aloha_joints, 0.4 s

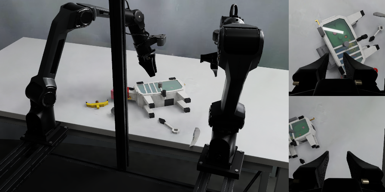R joints 15 62 -41 0 46 0, 247 -263 183, 47 6 -88, 13 -99 0, 44. L joints -25 118 -94 -21 62 60, 352 13 105, -11 -42 -90, -99 -7 15, 34. Camera -943 -322 740, 84 24 -49, 27 -96 0
[-0.443, 2.052, -1.636, -0.365, 1.090, 1.051, 0.34, 0.256, 1.079, -0.710, -0.005, 0.804, -0.002, 0.44]

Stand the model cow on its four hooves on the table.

[-0.346, 2.057, -1.579, -0.446, 1.051, 0.851, 0.35, 0.256, 1.079, -0.710, -0.005, 0.804, -0.002, 0.43]
